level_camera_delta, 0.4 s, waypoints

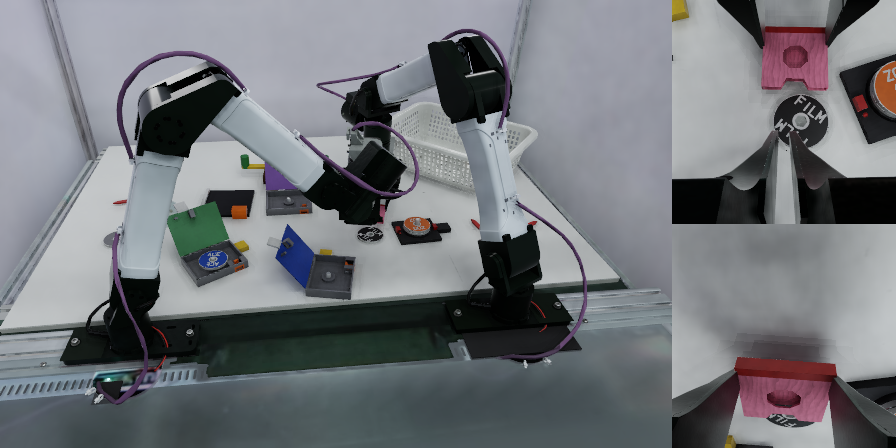R 83 577 934, 1 100 9, 99 1 -16, 62. L 55 527 825, 12 41 90, 99 -2 -13, 12. Camera 607, 0 56 83, 100 0 0

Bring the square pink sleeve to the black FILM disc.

R504499500500498499460 L511528477504501501499
